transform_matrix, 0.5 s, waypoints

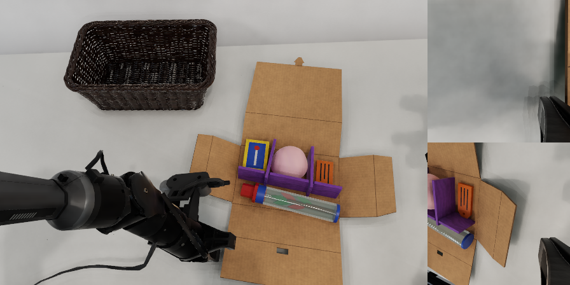R 278 -329 86, 2 48 -88, -6 -88 -48, 0. L 148 41 22, -8 -43 -90, -16 -88 44, 0. Camera 6 11 625, 50 4 -86, -1 -100 -5
right matrix: 0.998 -0.055 0.022 0.278 -0.059 -0.877 0.476 -0.329 -0.007 -0.477 -0.879 0.086; gripper: 0.000
left matrix: 0.985 -0.156 -0.080 0.148 -0.175 -0.884 -0.433 0.041 -0.003 0.441 -0.898 0.022; gripper: 0.000

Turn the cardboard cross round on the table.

right matrix: 0.998 -0.054 0.022 0.278 -0.058 -0.877 0.476 -0.329 -0.006 -0.477 -0.879 0.086
left matrix: 0.984 -0.159 -0.082 0.145 -0.179 -0.885 -0.430 0.017 -0.004 0.438 -0.899 0.024
